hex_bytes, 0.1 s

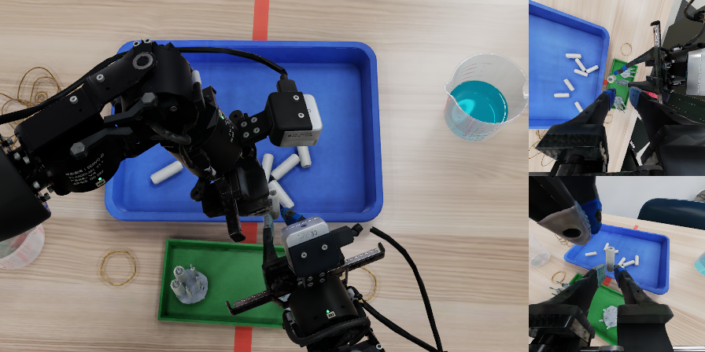R 14 775 216, -36 35 87, 93 4 37, 12. L -4 719 221, 41 90 -17, 18 -26 -95, 21. Camera 900, 0 95 32, 100 0 0

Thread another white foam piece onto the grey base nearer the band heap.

80F7E47F48288537CFEA48047F97F3800800800C5E
